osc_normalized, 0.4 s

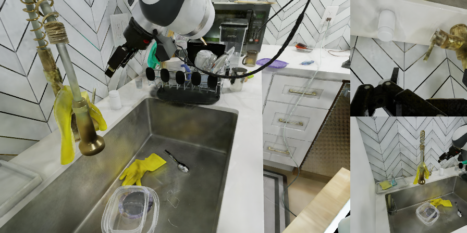R 649 377 424, 44 47 -77, -73 69 1, 84. Camera 85 534 618, 70 -47 -54, -56 -83 0

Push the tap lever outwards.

[-0.001, 0.006, 0.001, 0.000, 0.000, 0.000, -0.99]
